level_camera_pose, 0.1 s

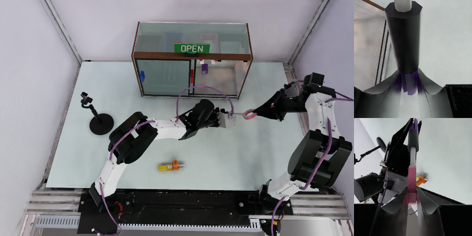R 292 757 473, -64 65 40, 50 75 -43, 10. L 168 883 541, 76 43 49, 14 62 -77, 19. Camera 955, -2 86 51, 100 2 0
R573689368436565540550575457010 L542721385576543549514562423019

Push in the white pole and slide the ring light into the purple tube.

R571691370436565541550576458000 L544718384578541548514563423000
